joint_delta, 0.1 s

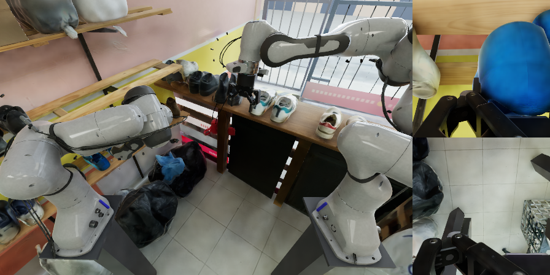R joints 136 -62 -83 -121 -53 101 -71, 398 -140 232, -15 8 -99, -57 -82 2, 89. L joints -66 82 48 -126 -133 164 29, 476 634 -85, 35 49 -80, -81 59 0, 65. Camera -331 -22 720, 74 5 -67, 3 -100 -4

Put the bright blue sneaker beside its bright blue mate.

L531591489587449508514461
